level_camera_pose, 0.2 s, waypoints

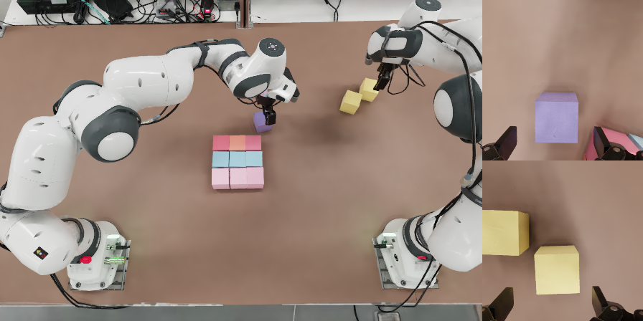R 523 936 687, 4 100 1, 32 -2 95, 86. L 75 947 546, 0 100 0, 29 0 -96, 86. Camera 1039, -1 94 35, 100 1 0
R631734422504600501532498595086 L519737387500600500529500404086

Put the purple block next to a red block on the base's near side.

R629736423501600500530500595086 L519737387500600500528500404086
